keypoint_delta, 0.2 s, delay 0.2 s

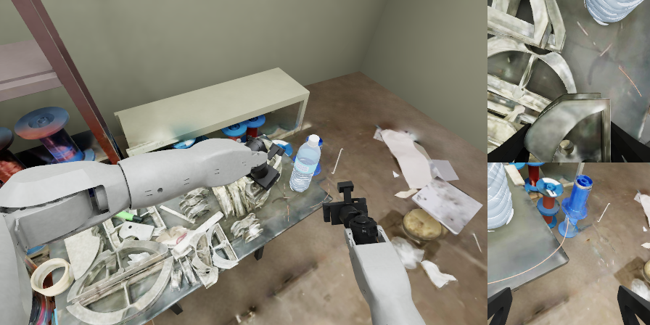R 346 726 442, 8 60 79, 98 -19 4, 89. L 79 662 490, 23 94 26, 74 0 -68, 59. Base. Camera 794, 1 76 65, 100 -2 0

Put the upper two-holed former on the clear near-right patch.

R500500500504499500496501500 L538510478471499530532499474 B500500500
